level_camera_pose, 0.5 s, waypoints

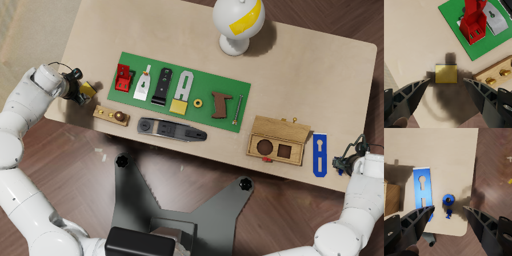R 537 1358 158, 3 98 21, 99 0 -14, 67. L -422 1367 427, 19 96 19, 69 0 -72, 69. Camera 1413, -1 98 21, 100 1 0
R634840290503598521599500486067 L394842357519596519569500428069

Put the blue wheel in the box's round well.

R635845291503598521599500486048 L394842357519596519569500428070
